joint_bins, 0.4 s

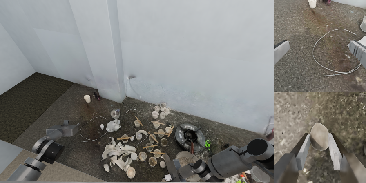R joints 141 -76 -54 71 10 -4 -139, 215 -179 35, -7 42 -90, 99 15 -1, 22. L joints -79 -90 105 -98 23 43 -25, 501 445 216, 74 4 -67, 3 -100 -2, 77. Torso joints 198. Base. Camera 81 -1 956, 71 0 -71, 0 -100 0

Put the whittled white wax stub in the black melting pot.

142 137 126 154 126 117 130 0 128 128 128 128 128 128 128 253 128 128 128 128
